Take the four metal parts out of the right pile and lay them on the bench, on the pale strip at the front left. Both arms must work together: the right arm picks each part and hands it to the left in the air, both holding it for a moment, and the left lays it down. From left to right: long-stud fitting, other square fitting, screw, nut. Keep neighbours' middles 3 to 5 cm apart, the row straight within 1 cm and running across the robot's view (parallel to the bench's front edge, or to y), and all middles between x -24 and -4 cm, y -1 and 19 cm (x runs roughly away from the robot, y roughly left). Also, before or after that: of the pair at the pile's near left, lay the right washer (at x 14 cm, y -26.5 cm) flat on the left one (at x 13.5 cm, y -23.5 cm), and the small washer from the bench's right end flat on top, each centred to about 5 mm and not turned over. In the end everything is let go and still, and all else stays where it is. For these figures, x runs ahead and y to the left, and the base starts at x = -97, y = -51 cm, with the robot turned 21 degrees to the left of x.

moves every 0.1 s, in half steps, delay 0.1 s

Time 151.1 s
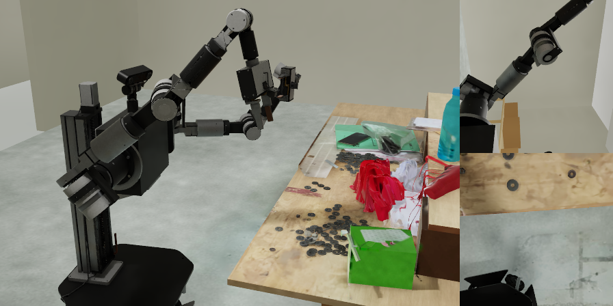C520 R526609612523597491459501409074e453596619 L550619773467491406504400508075e527692858 E482522

B520497504
B520497505
B520497505
B520496505
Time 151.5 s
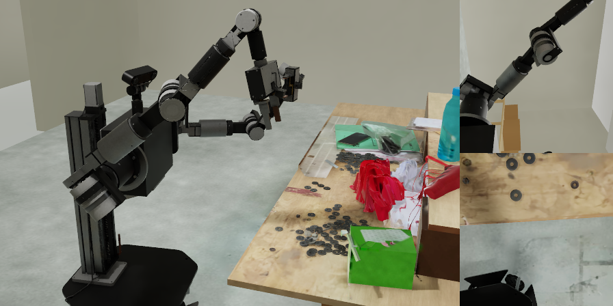C520 R532609611523597491460501408074e459596618 L554619773467491406504400508075e531692858 E482522

B520496505
B520496505
B520496505
B520497505
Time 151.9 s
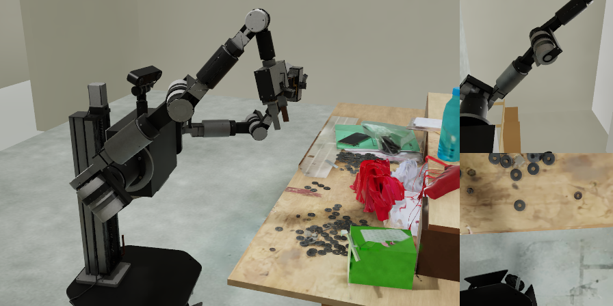C520 R537609611524597491461501408074e465596617 L559619772468491406504400508075e535692857 E482522

B520497505
B520497505
B520497505
B520497505
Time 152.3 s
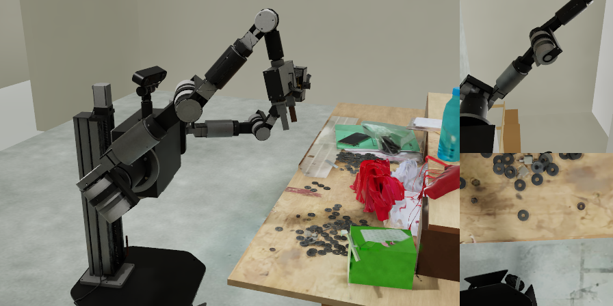C520 R543609611524597491462501408074e470596616 L563619772469491405504400508075e538692857 E482522

B520497505
B520497505
B520497504
B520497504
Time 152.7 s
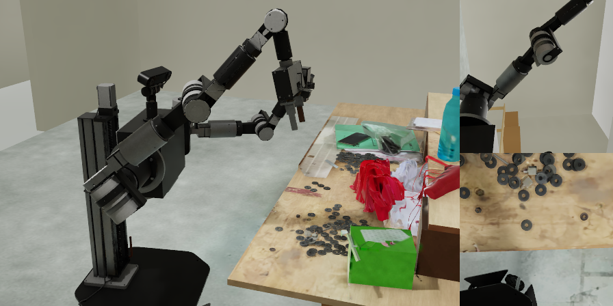C520 R549609610524597491462501407074e476596615 L568619772470491405504400508075e542692856 E482522

B520497505
B520497505
B520497505
B520497505
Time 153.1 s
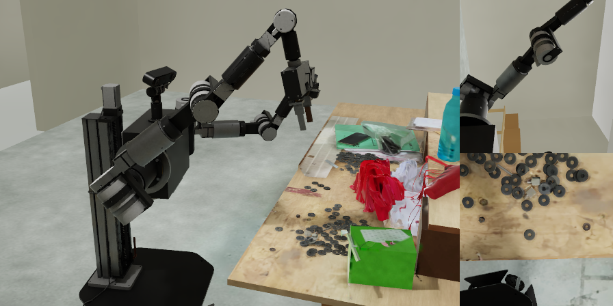C520 R555609610524597492463501407074e482596614 L572619772471491405504400508075e546692856 E482522

B520497505
B520497505
B520497505
B521497505
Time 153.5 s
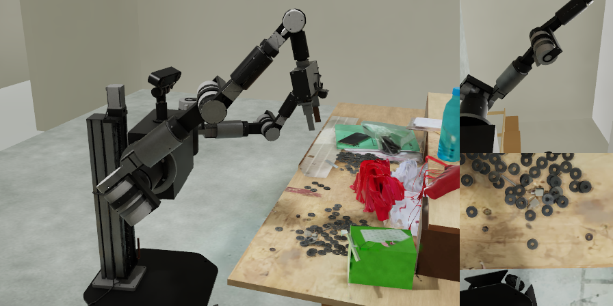C520 R560609610524597492464501407074e487596613 L576619772471491405504400508075e549692856 E482522

B521497504
B521497504
B516498503
B510499502
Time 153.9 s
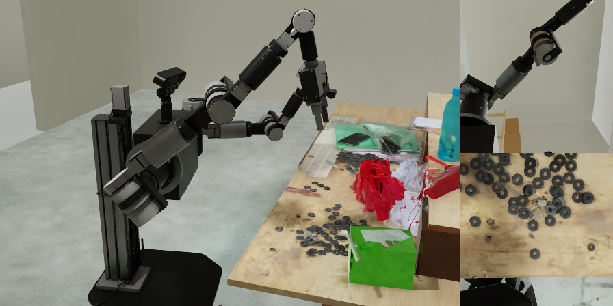C520 R567609609524597492465501406074e493596612 L581619771472491404504400508075e553692855 E482522

B506500502
hold
hold
hold
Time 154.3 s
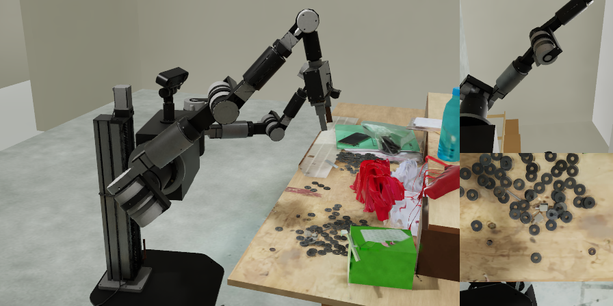C520 R569609609524597492465501406074e496596611 L583619771472491404504400508075e555692855 E482522

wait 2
L500496487e502494495
L502490450498504501500e507486479
L502486403496510502500e515472457
L501484364496510502500e518462440
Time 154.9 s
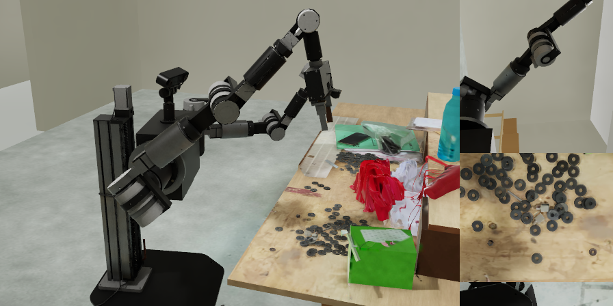C520 R569609609524597492465501406074e496596612 L583618763471490405504401509074e556689851 E482522

L500488335497508504500e516456428
L500496320499506503500e513448421
L500510316e510444420
L503516327503496501500e505446422
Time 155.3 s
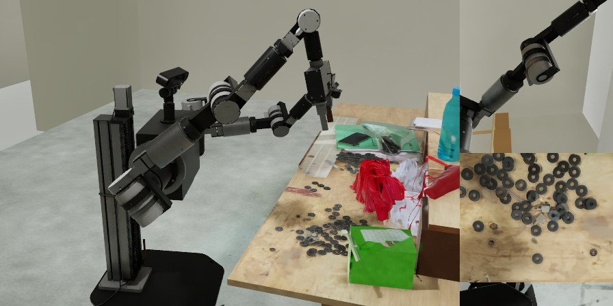C520 R570609610524597492466501406074e496596612 L584616727467487407507401512074e559680836 E482522

L506524346505492497500e499450429
L508526374506492495500e496452442
L508520407505492496500e496464455
L503512447503494496500e497480475
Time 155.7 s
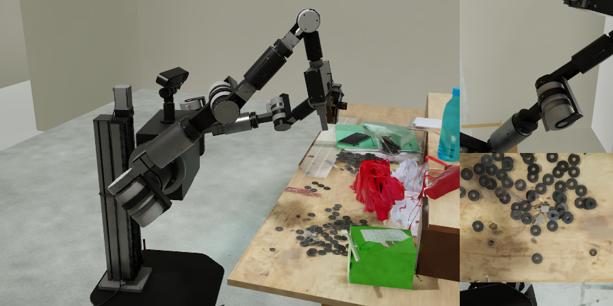C520 R569609609524597492465501406074e496596612 L587621696472490405505401509074e559670822 E482522

L500504482e498492492
hold
hold
hold
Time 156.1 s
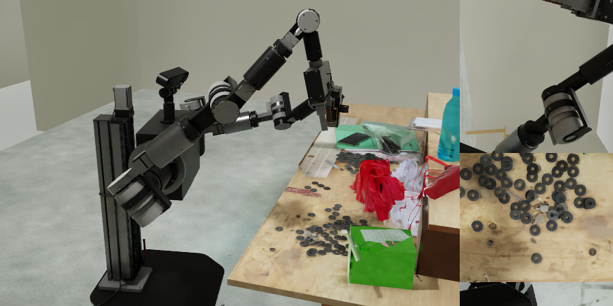C520 R569609609524597492465501406074e496596611 L587622691473491404503400508074e559668819 E482522

hold
R501504497501502502500e502500499
R504520489503508505500e503502492
R508542480507516510500e505506482
R510562471509522514500e507510474
R509582464509526518500e506512471
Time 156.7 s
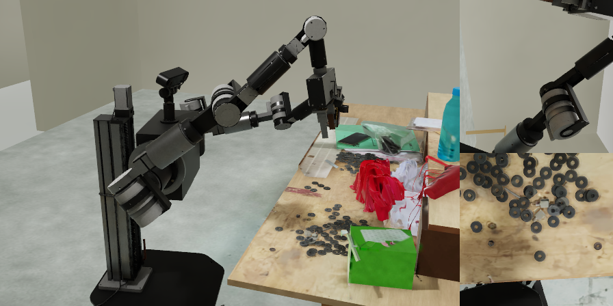C520 R570615606518598494457502410074e497598608 L587622691473491404503400508074e559667819 E482522

R504596467511528522500e509518464
R500606473511530523500e512526456
R496616478508532525500e511528450
R489622483506532526500e509530446
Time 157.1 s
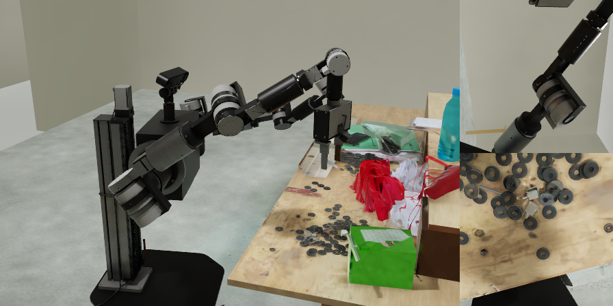C520 R571638599500600498436499423074e499602599 L587622691473491404503400508074e559667819 E482522

R482622491503530525500e508530443
R478618500500526522500e505532442
R474610510498524519500e502534441
R471600514495522513500e500536440
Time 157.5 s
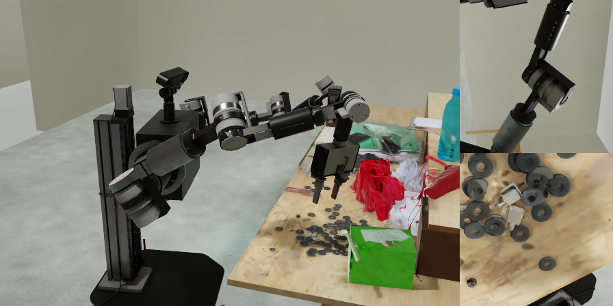C520 R568665598482598501421487440074e501610587 L587622691473491404503400508074e559667819 E482522

R473586522495518507500e496536442
R473572527495518503500e495536444
R476560529495516498500e494536447
R482546531495514494500e492534453
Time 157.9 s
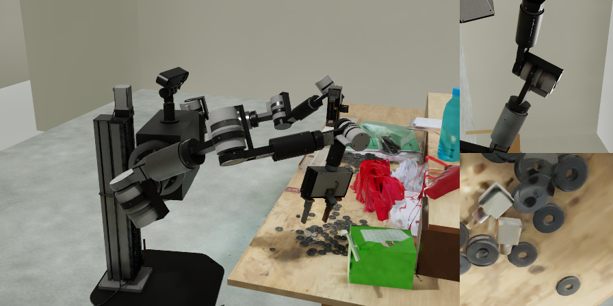C520 R562683603478598499414480453074e500618575 L587622691473491404503400508074e559667819 E482522

R485534529497514488500e492530455
R490522529499512485500e488528457
R493512526498512483500e489526463
R496504524498512483500e491524469
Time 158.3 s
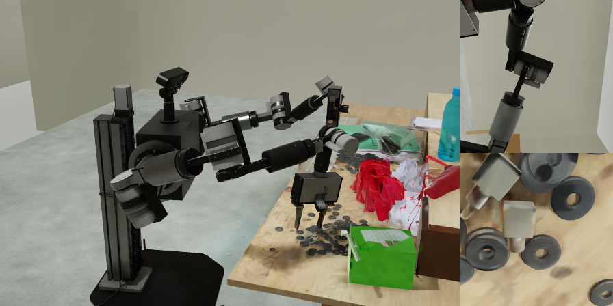C520 R559690610488599498408488463074e499625566 L587622691473491404503400508074e559667819 E482522

R498500519501510484500e492520475
R500498513502508486500e492514479
R500496509500506491500e496510487
R501496506e499504494
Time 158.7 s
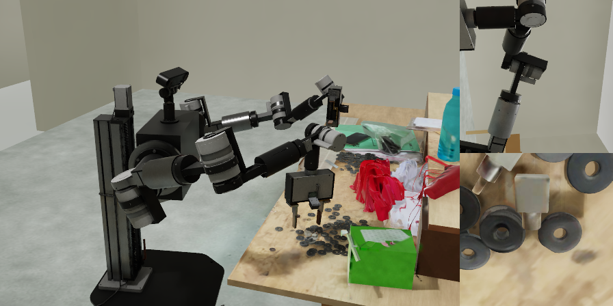C520 R559690613498600499405498470074e497628560 L587622691473491404503400508074e559667819 E482522

Re499500498
hold
hold
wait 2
R500504500501500497460 L500500500500500500460
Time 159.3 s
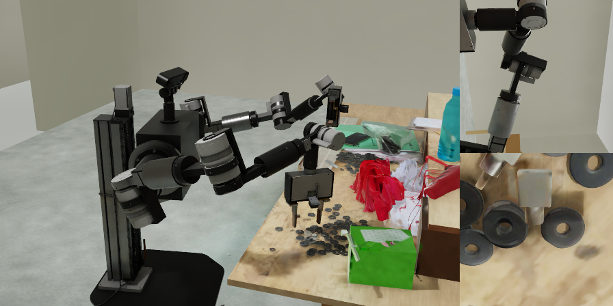C520 R559690614500600499404499471074e497629560 L587622691473491404503400508074e559667819 E482522

R500508500501500497460 L500500500500500500460
R499508498500500500472 L500500500500500500473
R500508500501500502488 L500500500500500500489
R500508500
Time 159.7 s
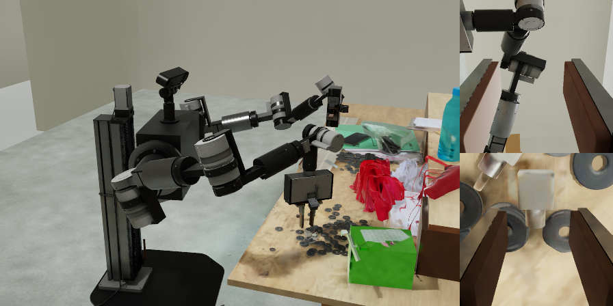C520 R559692614501600499404500471025e497630559 L587622691473491404503400508026e559668819 E482522

R502506499
R500506500
R500506500
R500504500
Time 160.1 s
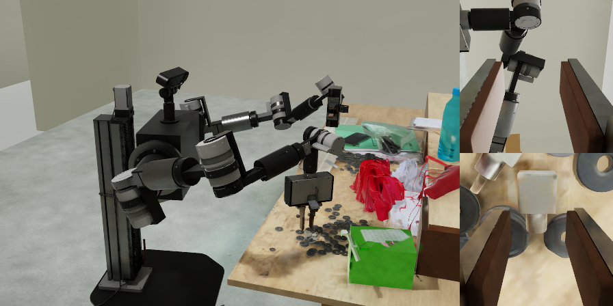C520 R559693614500600499404500471023e497631559 L587622691473491404503400508024e559668819 E482522

R500504500
R500504500
R499504498
R499504498
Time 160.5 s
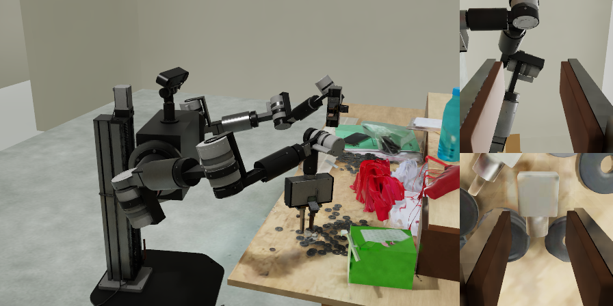C520 R560694614500600499404500471023e497631559 L587622691473491404503400508024e559668819 E482522

R500504500
R500504500
R500504500
R500504500
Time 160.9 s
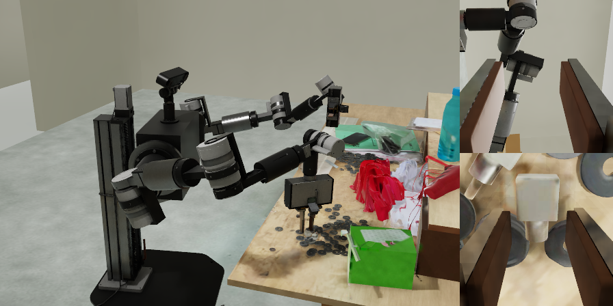C520 R560695614500600499404500471023e497632559 L587622691473491404503400508024e559668819 E482522

R500504500
hold
hold
hold
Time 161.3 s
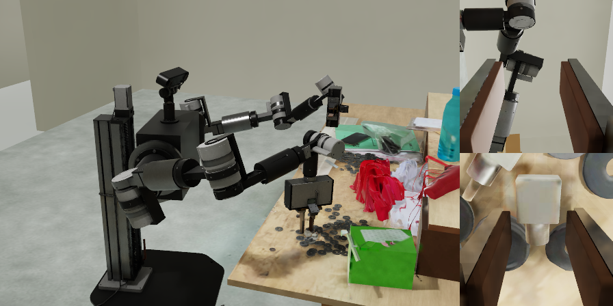C520 R560696614500600499404500471023e497632559 L587622691473491404503400508024e559668819 E482522

hold
hold
R500500500500500500488
R500500500499500498488
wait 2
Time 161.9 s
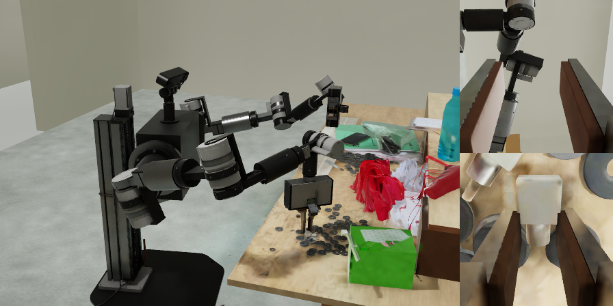C520 R560696614501600499404501471015e497632559 L587622691473491404503400508024e559668819 E482522

hold
R500498500500500500507
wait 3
R500480500
R500460500
R510450524511492490500
R520448550522484481500
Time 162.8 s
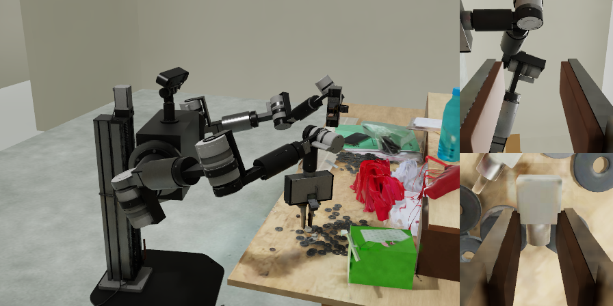C520 R560691615502600501405503470015e496630559 L587622691473491404503400508024e559668819 E482522

R519448553523484478500
R517446554523484478500
R517446554523482478500
R517448554523484478500
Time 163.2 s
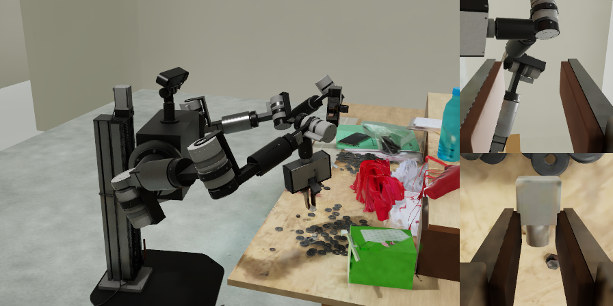C520 R564679627518596520412525460014e493630556 L587622691473491404503400508024e559668819 E482522

R517448554524484477500
R516448552523482478500
R517448554523484478500
R517448554523484478500
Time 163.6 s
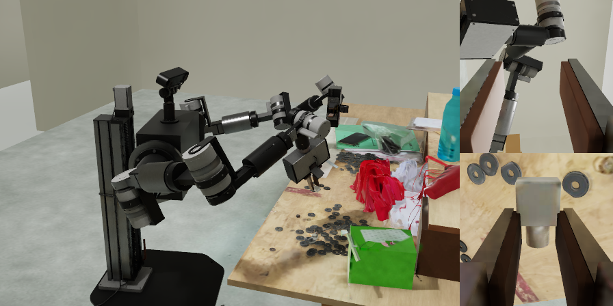C520 R568667640531586540424547456014e492632553 L587622691473491404503400508024e559668819 E482522

R516448552523482478500
R517448554524484477500
R517450554523484478500
R517450554523482478500
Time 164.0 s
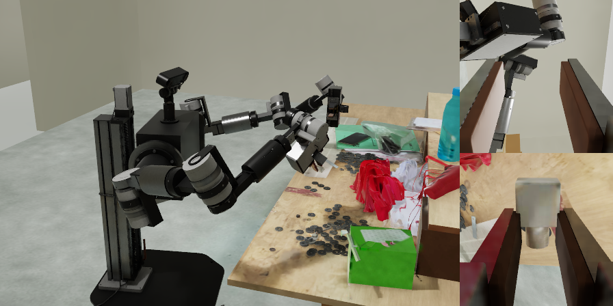C520 R572655652539571559440568458014e493637551 L587622691473491404503400508024e559668819 E482522

R517448554523482478500
R516450555523484480500
R516450555523484480500
R516450552523482478500
